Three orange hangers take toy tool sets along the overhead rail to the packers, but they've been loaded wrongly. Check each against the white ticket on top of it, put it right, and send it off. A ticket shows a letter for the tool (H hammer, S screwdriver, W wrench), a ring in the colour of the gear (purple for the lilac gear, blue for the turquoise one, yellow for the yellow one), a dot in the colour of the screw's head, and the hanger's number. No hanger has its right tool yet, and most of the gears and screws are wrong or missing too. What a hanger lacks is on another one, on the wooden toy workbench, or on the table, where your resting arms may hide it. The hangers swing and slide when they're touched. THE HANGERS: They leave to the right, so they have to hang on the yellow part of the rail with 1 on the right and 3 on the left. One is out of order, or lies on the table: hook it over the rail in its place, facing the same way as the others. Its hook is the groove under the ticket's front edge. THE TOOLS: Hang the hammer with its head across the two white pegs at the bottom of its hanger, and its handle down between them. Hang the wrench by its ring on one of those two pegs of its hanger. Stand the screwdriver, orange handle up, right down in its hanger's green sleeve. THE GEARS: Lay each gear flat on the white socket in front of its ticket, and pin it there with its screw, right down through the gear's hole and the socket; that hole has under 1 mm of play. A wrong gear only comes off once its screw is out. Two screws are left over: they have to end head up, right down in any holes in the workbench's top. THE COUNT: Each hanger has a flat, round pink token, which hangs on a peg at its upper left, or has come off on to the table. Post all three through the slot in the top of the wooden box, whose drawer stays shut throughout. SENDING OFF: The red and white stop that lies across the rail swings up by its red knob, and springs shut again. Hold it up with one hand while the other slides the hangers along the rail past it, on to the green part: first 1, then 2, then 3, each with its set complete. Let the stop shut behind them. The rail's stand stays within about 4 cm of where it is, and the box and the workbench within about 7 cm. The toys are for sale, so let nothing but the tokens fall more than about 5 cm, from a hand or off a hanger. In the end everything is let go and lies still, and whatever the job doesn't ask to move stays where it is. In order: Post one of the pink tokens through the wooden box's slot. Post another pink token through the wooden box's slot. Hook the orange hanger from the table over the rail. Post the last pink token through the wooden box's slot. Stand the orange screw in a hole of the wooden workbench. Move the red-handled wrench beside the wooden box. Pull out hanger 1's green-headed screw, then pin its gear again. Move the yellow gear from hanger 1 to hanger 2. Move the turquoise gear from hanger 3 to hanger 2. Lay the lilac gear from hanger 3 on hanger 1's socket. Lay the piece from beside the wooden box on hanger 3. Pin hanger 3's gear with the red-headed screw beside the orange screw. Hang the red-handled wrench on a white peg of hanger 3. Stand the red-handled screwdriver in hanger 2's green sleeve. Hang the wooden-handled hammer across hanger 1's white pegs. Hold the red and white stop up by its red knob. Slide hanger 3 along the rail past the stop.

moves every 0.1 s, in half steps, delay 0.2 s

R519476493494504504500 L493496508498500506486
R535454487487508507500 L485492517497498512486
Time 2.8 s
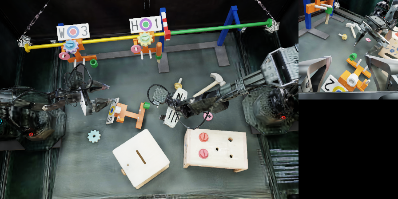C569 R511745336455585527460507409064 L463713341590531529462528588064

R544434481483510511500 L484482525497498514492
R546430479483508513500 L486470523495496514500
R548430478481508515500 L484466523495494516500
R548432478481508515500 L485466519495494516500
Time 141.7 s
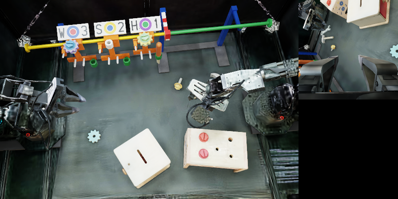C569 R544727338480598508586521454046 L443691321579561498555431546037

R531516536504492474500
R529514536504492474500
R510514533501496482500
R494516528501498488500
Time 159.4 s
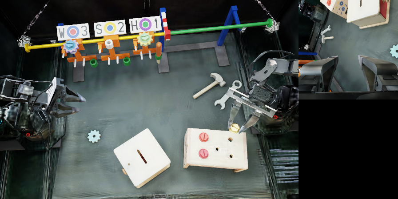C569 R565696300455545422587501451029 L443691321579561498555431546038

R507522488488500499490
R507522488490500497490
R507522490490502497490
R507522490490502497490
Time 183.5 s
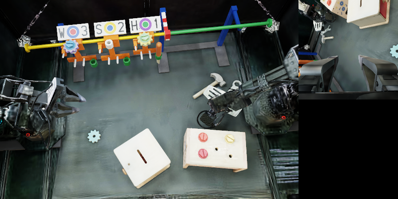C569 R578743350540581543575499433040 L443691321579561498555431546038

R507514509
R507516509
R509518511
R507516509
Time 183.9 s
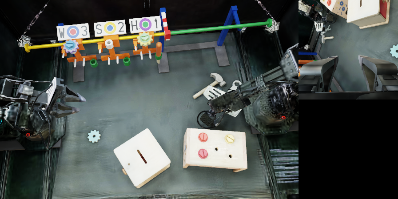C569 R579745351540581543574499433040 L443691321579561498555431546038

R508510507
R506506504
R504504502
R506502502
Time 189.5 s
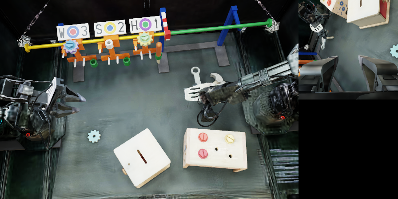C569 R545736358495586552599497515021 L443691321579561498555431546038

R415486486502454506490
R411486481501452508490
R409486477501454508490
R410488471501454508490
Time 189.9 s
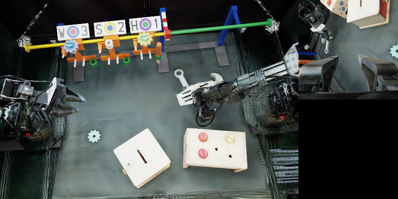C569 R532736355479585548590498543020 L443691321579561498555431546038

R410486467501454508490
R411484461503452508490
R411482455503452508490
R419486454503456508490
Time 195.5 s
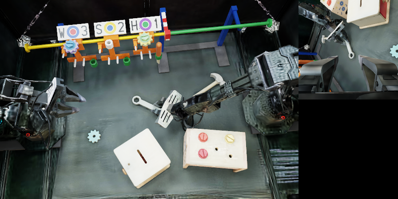C569 R501749339448580528547500588020 L443691321579561498555431546038

R512510499
R510510497
R510510499
R512508501
R510508499
R510508499
R510508499
R510508499
R510508499
R510508499
R510510499
R508508499
R508508499
R510508499
R510508499
R510508499
R510508499
R510508499
R510508499
R510508499
R514510499
R516516501
R514514499
R514512499
R512510499
R512510499
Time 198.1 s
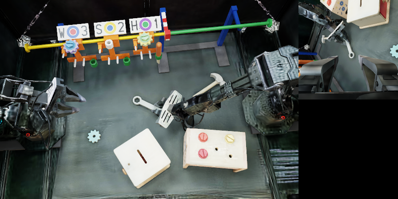C569 R501750339447580528547500588020 L443691321579561498555431546038

R510508501
R508508501
R506506498
R508508499
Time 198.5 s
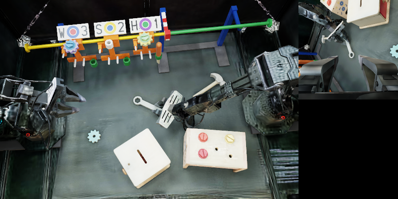C569 R502750339448581528547500588020 L443691321579561498555431546038

R508508499
R508506501
R506506498
R508506499
R506506498
R506506498
R506506500
R506504498
R506504500
R506506498
R506504498
R506504498
R504504498
R508506501
R506504500
R506504498
R506504498
R506504498498498498514
R506504498498498498513
R504502500500500498511
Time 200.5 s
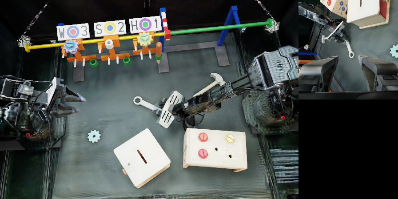C569 R502750339448581528547500588021 L443691321579561498555431546038

R504502502
R504502502
hold
R504502502
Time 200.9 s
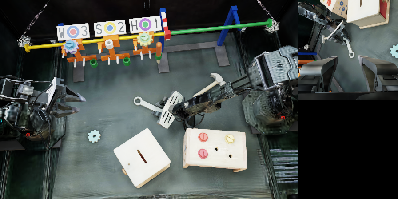C569 R502751339448581527547500588032 L443691321579561498555431546038

hold
R502502504
hold
hold
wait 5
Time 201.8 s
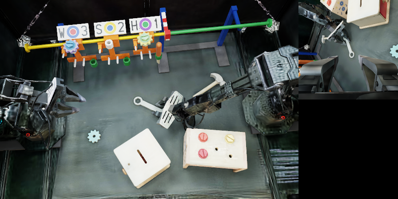C569 R502751339449581527546500589032 L443691321579561498555431546038

R508478499
R514452495
R515452493
R509464491
R509466493
R510458497500500504500
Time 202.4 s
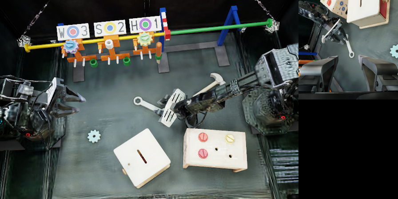C569 R504745338449582528547499588032 L443691321579561498555431546038

R505426518507504513500
R499398538515508517500
R494380552520512522500
R492372556522516524500
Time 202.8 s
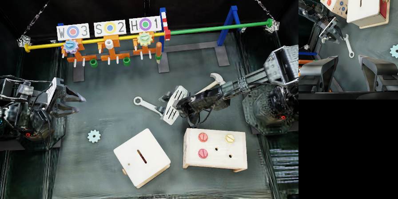C569 R505734341446578532548498588032 L443691321579561498555431546038

R488368555522516526500
R486362555522518528500
R484358555522518530500
R486358555522518530500
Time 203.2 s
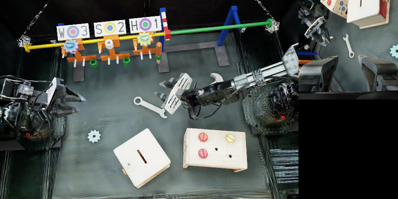C569 R505714350440565547556493582032 L443691321579561498555431546038

R488358557522518530500
R490356559522518530500
R487360561522518528500
R483358563524518530500
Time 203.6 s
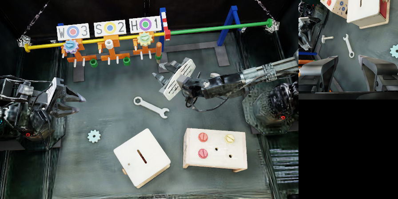C569 R504692359437549560566491575032 L443691321579561498555431546038

R480402555518514523500
R481444543511508515500
R480474531507504509500
R482484523506504506500
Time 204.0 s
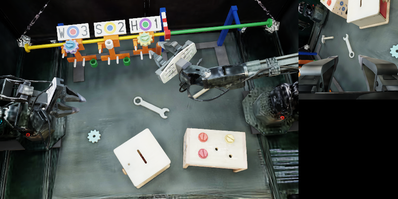C569 R502676368438535570573492568032 L443691321579561498555431546038

R483486519504502506500
R483486517504502506500
R483486519503502508500
R485488519504502506500
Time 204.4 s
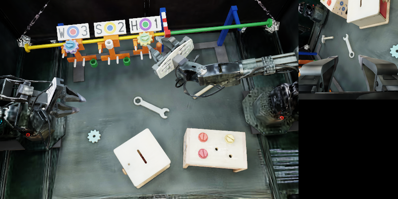C569 R500675371439532572574492567032 L443691321579561498555431546038

R485486515504502506500
R489484511
R492486505
R494486504
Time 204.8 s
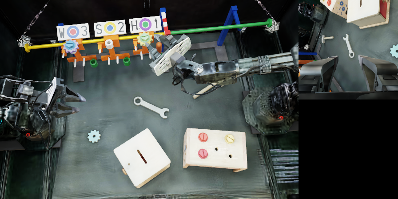C569 R498675373439530573575492566032 L443691321579561498555431546038

R494488504
R494486504
R494486504
R494488502
R494488504
R494488504
R494488504
R494486504
R494488504
R496490502
R498490504
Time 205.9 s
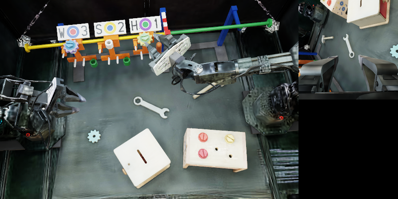C569 R498675374439530573575492566032 L443691321579561498555431546038

R496490502
R496490502
R496490502
R496490502
R496490502
R498492502
R498494504
R498496502
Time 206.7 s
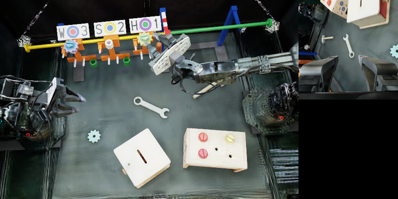C569 R498674374439529573575493566032 L443691321579561498555431546038

R498494502
R498494502
R496496502
R487498509494498504500
R483502517490498503500
R480504521488498503500
R485502517490498503500
R485502513496498504500
R487502511
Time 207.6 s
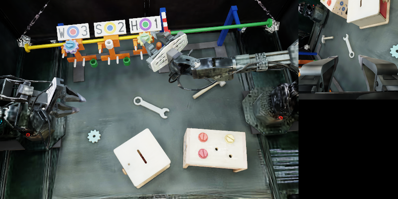C569 R495675377437533571574498567032 L443691321579561498555431546038

R487498513
R487500513
R487498513
R493496510
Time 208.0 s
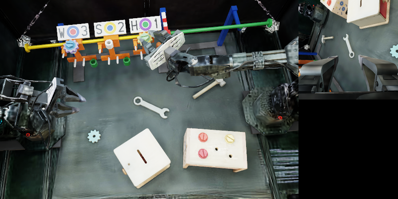C569 R493676378437533570574499567032 L443691321579561498555431546038

R498496506
R498496502
R498494502
R498494502
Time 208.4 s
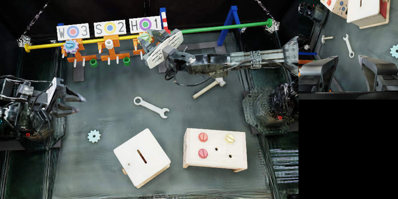C569 R492676380437533570574499567032 L443691321579561498555431546038

R498494502
R498498502
R498496502
R498496502
R500496502
R500496502
R500496502
R498494500
R500494502
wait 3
R500498500500500500467
R498496498500500500467
R500498500498500500475
R500498500500500500475
R500498500500500500475
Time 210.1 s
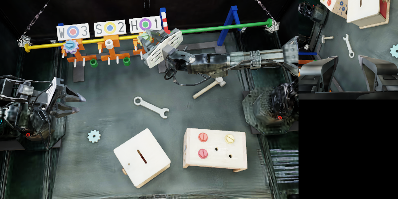C569 R492676380437533570574500567025 L443691321579561498555431546038

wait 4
R500498504490500499490
R500496506480500498490
R499494508476500498490
R501492508472500498490
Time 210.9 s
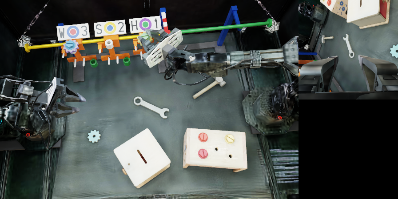C569 R492676380437537568574502567025 L443691321579561498555431546038

R502478506480500500490
R502466506490502503490
R504448506
R502438504
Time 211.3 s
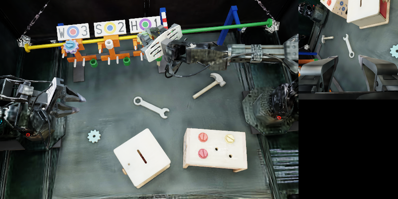C569 R491675381438546563574508567025 L443691321579561498555431546038

R502432504
R504432504
R504452502
R504472500
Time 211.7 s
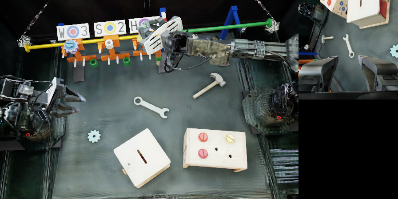C569 R491665382438546564574508567025 L443691321579561498555431546038

R504488498
R504488498
R502490500
R504490500
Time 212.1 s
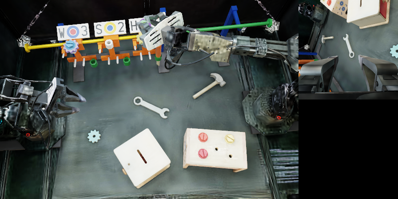C569 R491662383438545564574509566025 L443691321579561498555431546038

R504492500
R502490498
R504492500
R502492498
R502494498
R502492496
R502492498
R502492498
R502492498
R504492500
R504494500
R502494498
R502492498
R502492498
R504492498
R504494500
R502492498
R502494498
R502496498
R511476491494500504490 L517496513514502507525
R521460486485502507490 L534490531527502512525
R538474469473506512490 L543484539537504515514
R551496458465508515490 L545480543541506515500
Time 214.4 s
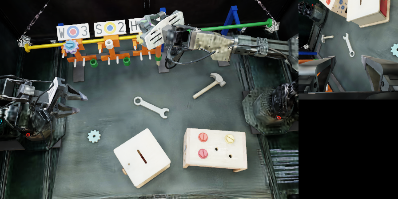C569 R493660382437547562574512566025 L445691323577564502558430541061

R558522448461508515490 L543478543541508513500
R559538438459508511490 L541478543541508513500
R540536451471504506490 L528482532527506508500
R540538451472504504490 L528482530527506508500
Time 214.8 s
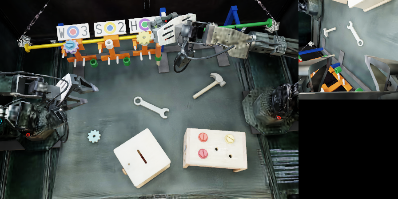C569 R502659376436553555576534555025 L453689331570569515566428521062

R548540447467504506490 L529478536529504508500
R542536451472504504490 L526480534526504506500
R544538447472504504490 L526480534527504508500
R550544444468504504490 L529476538531504510500
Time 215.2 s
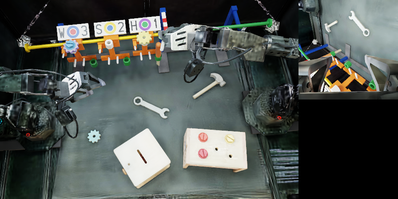C569 R510662369435559548576546546025 L457687336567570523571430507062

R544538451472504504490 L526478534525504508500
R544540447470504504490 L528478534527504508500
R548546443464506503490 L529476540531504510500
R542544449470504502490 L524478534527504508500
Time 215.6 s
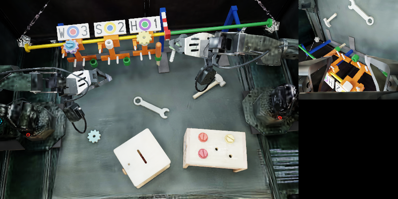C569 R518666362434563540575556535025 L462685341564570533575434494062

R542544449470504502490 L523476536527504508500
R548550445466506503490 L527474540531504510500
R540544453470504502490 L523474536527504508500
R542544449470504502490 L525474536527504508500
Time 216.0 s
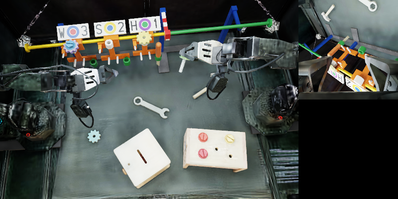C569 R527670354432566531573565520025 L467683347560568542580443480062

R548548445466506503490 L529472542531504508500
R540542451470504502490 L523474536528502506500
R540544451470502502490 L525472538527502508500
R548548447464504501490 L529470542531504510500
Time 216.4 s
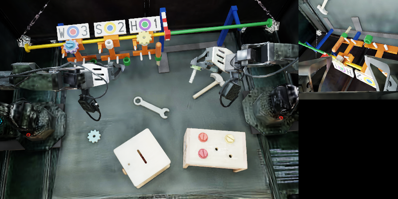C569 R535674347430568521570571506025 L472680352557564551582452469062

R540544453470502500490 L523472536527504508500
R540546451468504500490 L523472538529504508500
R546548445462504501490 L529468542533504511500
R538544453470502500490 L523470536525502508500
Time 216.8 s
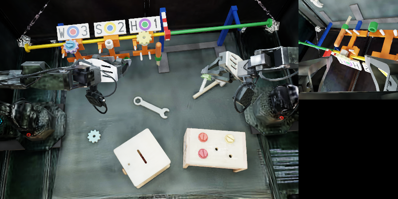C569 R543678340427568512567574491025 L477678358554559559584464459062

R541544455468502498490 L522470534527504510500
R548548449462504499490 L523466538533504513500
R537542459470502498490 L518470531527502508500
R537540459472500500490 L516472531525502508500
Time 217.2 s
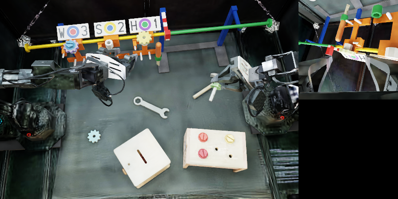C569 R552682333425566500564573474025 L482675363552553567585479451062

R539540461470500500490 L516472531527502510500
R539540461470500500490 L516472531527502510500
R524534472480500497490 L508476523518502505500
R509528481488498493490 L506484523512500501500
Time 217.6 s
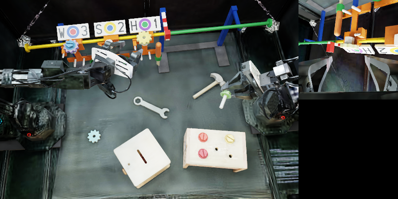C569 R559685328422562491561570463025 L486673367550547573584492447062

R501524488494498494490 L508490527510500501500
R499524492497500492490 L508492527510500501500
R496524494497500492490 L506492523510500501500
R496522494496500494490 L506490521508500499500
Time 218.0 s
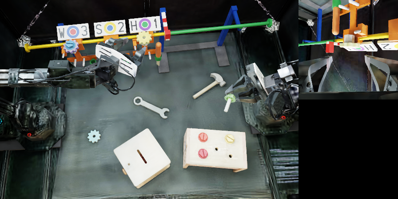C569 R560686327422561488560569460025 L488675370550545574584497446062

R498522494499500492490 L505492518508500499500
R496522494499500492490 L503490518506500498500
R497522492497500492490 L503492518506500498500
R497522492496498494490 L499488518506498498500
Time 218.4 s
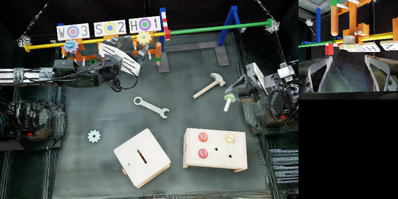C569 R560686327422561489560569460025 L490676373550543575583500445062

R497522492496498494490 L497488514
R498522494497500492490 L495484508
R498522496497502492490 L493482508
R496520494497500492490 L493484508
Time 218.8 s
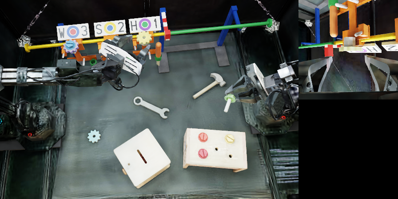C569 R560686326422561488560569461025 L491677374549543576583502445062

R496522494499500492490 L494482506
R496522494498500494490 L494484506
R496524494497500492490 L493484508
R497520492496498494490 L494482506
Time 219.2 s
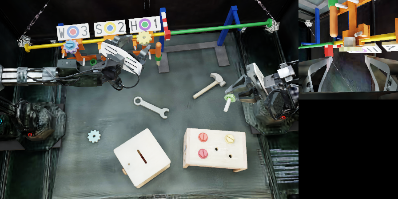C569 R560686327422561489560569460025 L491677374549543576583502445062

R497520492496498494490 L494484506
R496522494499500492490 L494484506
R496520496499500492490 L494482506
R496520494497500492490 L494482506
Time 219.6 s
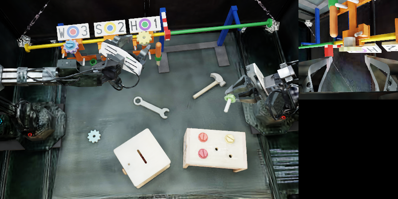C569 R560686326422561488560569460025 L491677374549543576583502445062

R496520494496500494490 L494480506
R496522494497500492490 L493482508
R496520494496500494490 L494486504
R496520496498500494490 L496486504
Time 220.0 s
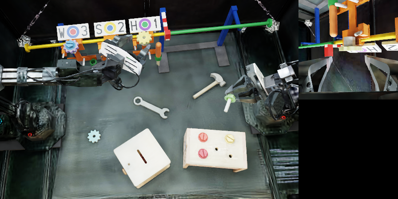C569 R560686326422561488560569461025 L491677374549542576583502445062

R496522494499500492490 L496484504
R496522494499500492490 L494486504
R498522494497500492490 L496488504
R497522492497498492490 L494484504
R497522492497500492490 L494486504
